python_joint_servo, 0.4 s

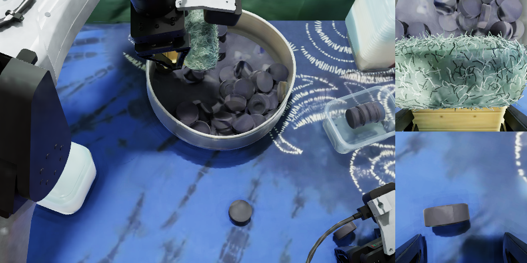R joints -64 68 21 -44 -31 -86, 135 -276 16, 46 25 -85, 40 -92 -5, 68. L joints -23 125 122 -82 14 65, 390 -9 152, -1 -25 -97, -100 -2 2, 68. Camera 1 0 715, 41 -6 -91, -3 -100 5
right.servo_j([-1.109, 1.190, 0.370, -0.773, -0.544, -1.509])
right.gripper.move(0.068)
left.servo_j([-0.407, 2.183, 2.125, -1.423, 0.237, 1.132])
left.gripper.move(0.068)

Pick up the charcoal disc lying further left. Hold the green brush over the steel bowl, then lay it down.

right.servo_j([-1.216, 1.297, 0.356, -0.786, -0.771, -1.805])
left.gripper.move(0.028)
